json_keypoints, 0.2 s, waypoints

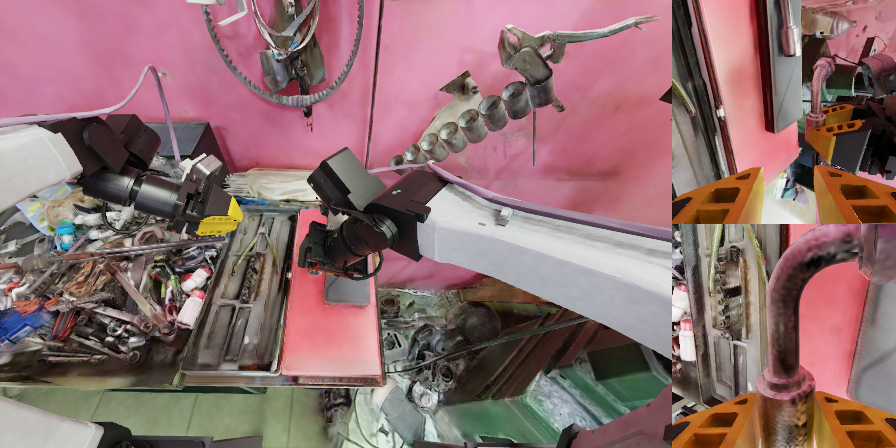R 283 43 144, 15 50 -85, 4 -86 -50, 25. L 334 184 204, 7 -81 -59, -5 -59 81, 25. Camera 57 1 557, 61 1 -79, 1 -100 -1
{"right": {"points": [265.5, -17.8, 246.5, 282.6, 62.1, 155.8, 284.4, 23.2, 133.0]}, "left": {"points": [325.6, 280.4, 274.1, 332.9, 170.1, 222.1, 335.1, 197.0, 185.4]}}

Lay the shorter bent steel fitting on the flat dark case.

{"right": {"points": [259.2, -39.8, 232.7, 275.2, 1.2, 120.6, 275.6, -18.1, 115.4]}, "left": {"points": [324.2, 284.4, 273.1, 330.8, 175.5, 218.1, 331.5, 203.3, 182.1]}}
